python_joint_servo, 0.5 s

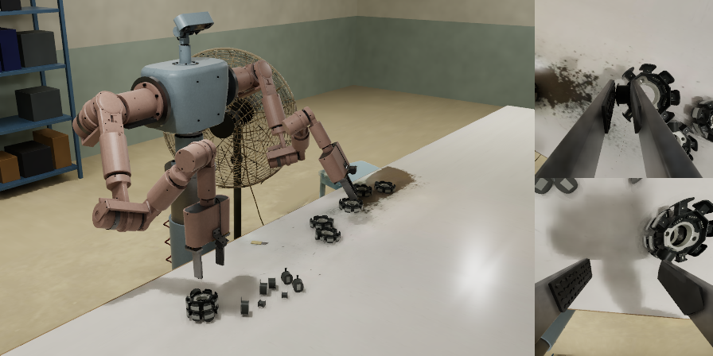R joints -53 65 89 -103 30 138 9, 428 -420 91, 1 -2 -100, 0 -100 2, 82. L joints -117 -101 139 -106 18 121 -55, 517 262 95, 46 19 -87, 29 -96 -6, 17. Camera 1332 -1479 851, -53 78 -34, 83 56 0
right.servo_j([-0.918, 1.129, 1.547, -1.800, 0.530, 2.401, 0.157])
right.gripper.move(0.082)
left.servo_j([-2.043, -1.766, 2.424, -1.849, 0.314, 2.116, -0.955])
left.gripper.move(0.017)

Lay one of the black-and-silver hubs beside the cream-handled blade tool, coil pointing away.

right.servo_j([-0.926, 1.130, 1.548, -1.808, 0.531, 2.401, 0.161])
left.servo_j([-2.206, -1.845, 2.557, -1.626, -0.147, 1.808, -0.482])
left.gripper.move(0.000)
